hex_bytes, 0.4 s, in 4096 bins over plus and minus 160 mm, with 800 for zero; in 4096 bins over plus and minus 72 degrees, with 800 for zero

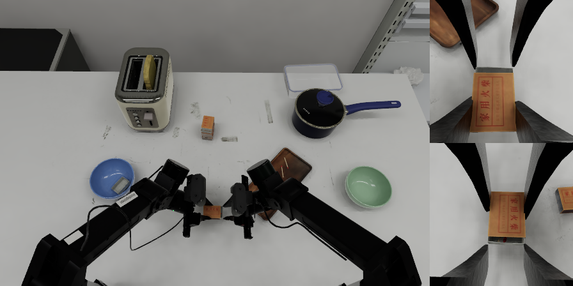R 39 842 257, -67 74 0, 1 1 100, 32. L -16 841 258, 69 72 -3, -2 -2 -100, 37. Camera 902, 0 87 50, 100 -1 0

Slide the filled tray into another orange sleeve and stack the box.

82E7FB831800800800A6680080080080080080099F
